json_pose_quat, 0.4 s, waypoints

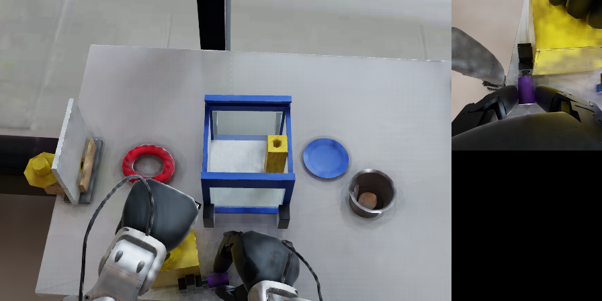R 220 14 19, -6 57 -82, 99 11 0, 17, tips -14 73 127, -15 97 121, -50 42 52. L 254 85 82, 12 15 -98, 81 -58 1, 19, tips -6 62 120, -3 91 122, 41 35 57. Camera 6 4 773, 49 1 -87, 1 -100 -1
{"right": {"position": [0.220, 0.014, 0.019], "rotation": [0.222, -0.636, -0.712, -0.200], "gripper": 0.017, "thumb": [-0.014, 0.073, 0.127], "index": [-0.015, 0.097, 0.121], "middle": [-0.050, 0.042, 0.052]}, "left": {"position": [0.254, 0.085, 0.082], "rotation": [0.038, -0.885, -0.456, -0.085], "gripper": 0.019, "thumb": [-0.006, 0.062, 0.120], "index": [-0.003, 0.091, 0.122], "middle": [0.041, 0.035, 0.057]}}

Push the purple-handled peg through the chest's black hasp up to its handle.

{"right": {"position": [0.218, 0.025, 0.020], "rotation": [0.223, -0.642, -0.705, -0.205], "gripper": 0.000, "thumb": [-0.014, 0.074, 0.127]}, "left": {"gripper": 0.000, "index": [-0.003, 0.092, 0.122]}}
